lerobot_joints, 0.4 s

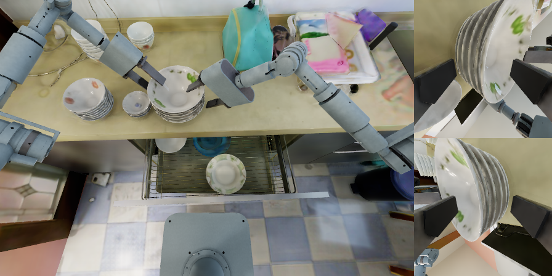R joints -9 75 40 -85 62 65 65, 673 22 111, 22 66 -72, -23 -68 -69, 88. L joints -11 82 -48 -42 -86 95 -7, 725 187 116, -22 -66 -72, -23 -68 69, 88. Base. Head 0 68. Camera 304 0 643, 37 0 -93, 0 -100 0
{"right_j1.pos": -9.0, "right_j2.pos": 74.6, "right_j3.pos": 40.0, "right_j4.pos": -85.2, "right_j5.pos": 62.2, "right_j6.pos": 65.3, "right_j7.pos": 65.0, "right_grip.pos": 100, "left_j1.pos": -11.1, "left_j2.pos": 81.6, "left_j3.pos": -48.4, "left_j4.pos": -42.4, "left_j5.pos": -85.5, "left_j6.pos": 95.4, "left_j7.pos": -6.6, "left_grip.pos": 100, "forward.pos": 0.0, "left.pos": 0.0, "turn_left.pos": 0.0, "pan.pos": 0.0, "tilt.pos": 68.2}

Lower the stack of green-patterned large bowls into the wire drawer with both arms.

{"right_j1.pos": -9.3, "right_j2.pos": 74.6, "right_j3.pos": 39.9, "right_j4.pos": -84.9, "right_j5.pos": 62.1, "right_j6.pos": 64.9, "right_j7.pos": 64.6, "right_grip.pos": 100, "left_j1.pos": -10.9, "left_j2.pos": 81.7, "left_j3.pos": -48.3, "left_j4.pos": -41.9, "left_j5.pos": -85.4, "left_j6.pos": 95.1, "left_j7.pos": -6.1, "left_grip.pos": 100, "forward.pos": 0.0, "left.pos": 0.0, "turn_left.pos": 0.0, "pan.pos": 0.0, "tilt.pos": 68.1}
